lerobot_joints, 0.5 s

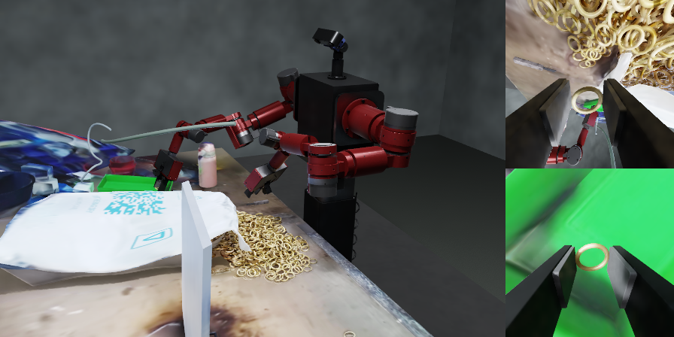R joints 160 -89 30 35 44 -67 -163, 635 -344 31, 41 3 -91, 22 -97 7, 31. L joints -5 77 11 -99 108 -46 -35, 359 59 129, 31 -54 -79, 87 50 0, 30. Camera 942 1678 847, -32 -88 -34, -94 34 0
{"right_j1.pos": 159.8, "right_j2.pos": -88.7, "right_j3.pos": 29.6, "right_j4.pos": 34.9, "right_j5.pos": 44.3, "right_j6.pos": -66.9, "right_j7.pos": -162.9, "right_grip.pos": 40, "left_j1.pos": -4.8, "left_j2.pos": 76.5, "left_j3.pos": 11.3, "left_j4.pos": -99.2, "left_j5.pos": 108.0, "left_j6.pos": -45.9, "left_j7.pos": -35.2, "left_grip.pos": 38}

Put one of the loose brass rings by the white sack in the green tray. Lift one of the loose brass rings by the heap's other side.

{"right_j1.pos": 160.3, "right_j2.pos": -87.4, "right_j3.pos": 30.3, "right_j4.pos": 38.9, "right_j5.pos": 43.9, "right_j6.pos": -70.0, "right_j7.pos": -161.5, "right_grip.pos": 59, "left_j1.pos": -4.9, "left_j2.pos": 76.5, "left_j3.pos": 11.4, "left_j4.pos": -99.2, "left_j5.pos": 107.9, "left_j6.pos": -45.7, "left_j7.pos": -35.3, "left_grip.pos": 26}
